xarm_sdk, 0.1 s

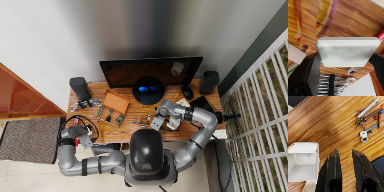R 228 -63 100, -6 15 -99, 55 83 9, 16. L 193 343 61, 21 9 -97, -42 91 -1, 64. Camera -45 11 1092, 39 0 -92, -4 -100 -2
right.set_servo_cartesian([228.2, -63.5, 100.3, 174.7, -7.7, 146.9])
right.set_gripper_position(176)
left.set_servo_cartesian([192.8, 343.0, 61.3, -179.6, 13.4, -155.0])
left.set_gripper_position(678)

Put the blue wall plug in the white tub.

right.set_servo_cartesian([237.2, -9.1, 93.7, 173.8, -12.9, 117.9])
right.set_gripper_position(186)
left.set_servo_cartesian([192.9, 343.0, 61.3, -179.6, 13.4, -155.0])
left.set_gripper_position(249)
